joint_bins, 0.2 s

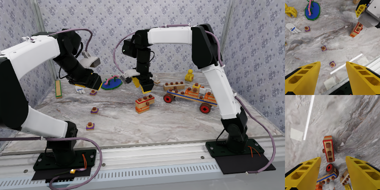R joints 48 123 116 -77 -1 -66, 290 21 124, 5 7 -100, 92 40 7, 58. L joints -11 50 53 -61 12 16, 209 232 186, 46 -29 -84, -50 -86 2, 59. Camera -441 78 510, 86 -8 -50, -9 -100 0

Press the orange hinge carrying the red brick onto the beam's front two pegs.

131 129 122 134 128 126 161 146 128 133 112 120 125 161
